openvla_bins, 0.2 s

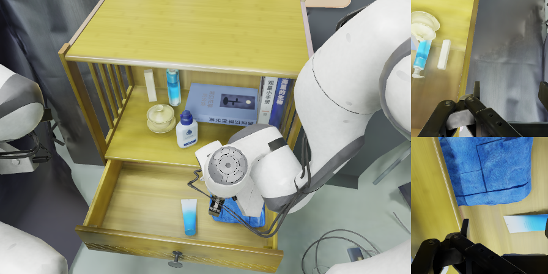R 44 149 880, 1 29 96, -32 91 -27, 88. L -401 -49 732, 3 -13 99, -99 9 4, 70. Camera 960, 0 -66 -75

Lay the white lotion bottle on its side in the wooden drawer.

118 112 127 142 130 152 254 128 128 128 128 128 128 203
